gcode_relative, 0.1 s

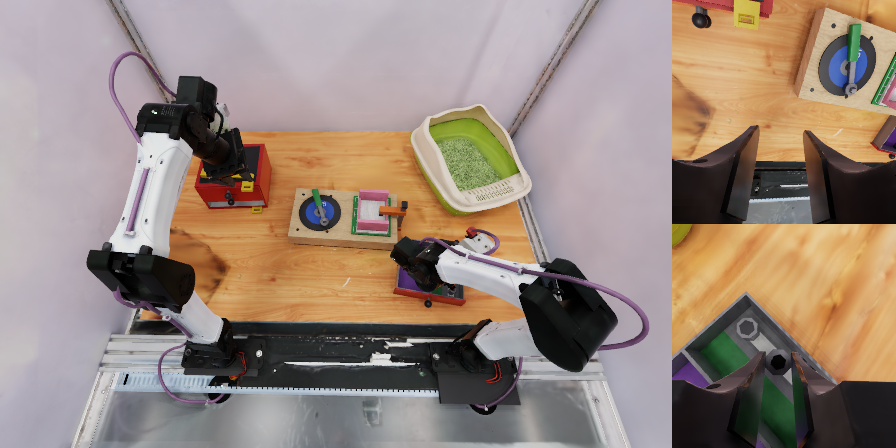R 217 -291 68, 49 -71 -49, -82 -58 2, 20. L 346 254 274, 43 -11 -90, 18 -96 20, 39. Camera -115 11 854, 50 2 -86, 2 -100 -2

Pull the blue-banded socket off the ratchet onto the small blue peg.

T1 G91 G1 X-0.6 Y-0.2 Z-1.0 A0.0 B0.0 C0.0 S0.0
T2 G91 G1 X0.0 Y0.0 Z0.0 A0.0 B0.1 C0.0 S40.4
